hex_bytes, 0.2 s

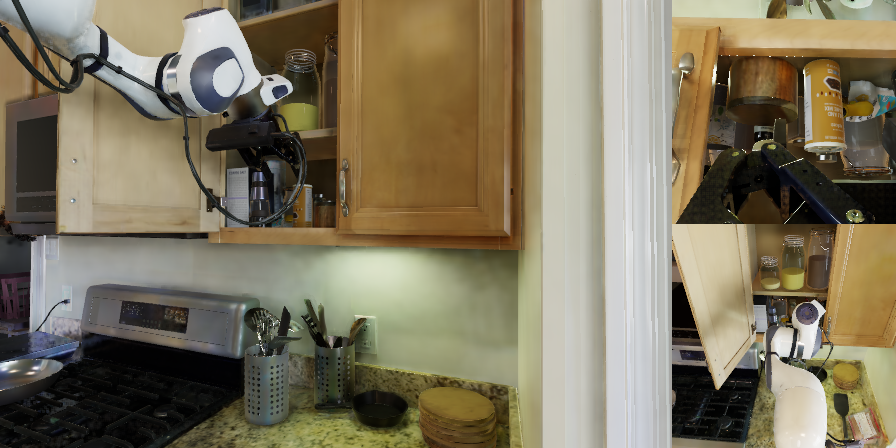R -118 -120 827, 28 65 70, -93 1 36, 71. Camera 512, 0 -1 100, 100 -1 0

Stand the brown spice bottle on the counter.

8038018058058047F62EF
